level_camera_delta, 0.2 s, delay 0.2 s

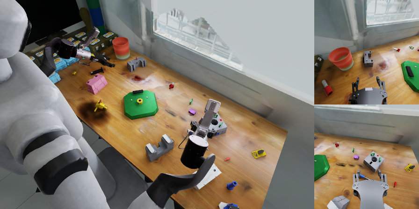R 203 622 373, 38 60 70, 88 0 -47, 71. L -285 633 839, 68 60 42, 52 1 -85, 71. Camera 735, 0 78 62, 100 0 0

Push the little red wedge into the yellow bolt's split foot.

R505500495494487494449 L459497492502486499466
